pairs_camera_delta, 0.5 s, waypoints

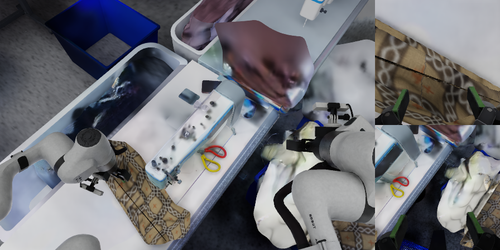R 347 53 833, -2 -2 100, 100 1 2, 86. L -292 206 1140, 0 50 87, -94 -30 17, 86. Camera 1161, 0 -49 -87

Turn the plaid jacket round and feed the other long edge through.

L: position x=+25 y=+6 z=+22 rotation rx=+0.3 ry=+2.0 rz=+3.6
